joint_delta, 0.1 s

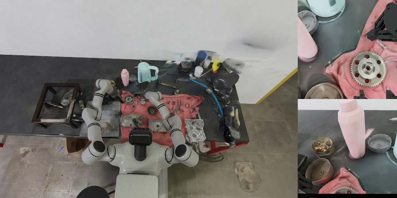R joints 73 122 -76 -42 -145 -55 177, 547 82 60, 47 50 -72, 51 -82 -24, 0. L joints -63 -92 82 43 129 92 -132, 481 191 63, 16 -26 -95, -85 -53 0, 46. Camera -149 -36 1264, 47 0 -88, 3 -100 2

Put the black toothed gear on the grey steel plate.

R515497469523519524515500 L500500500500500500500499
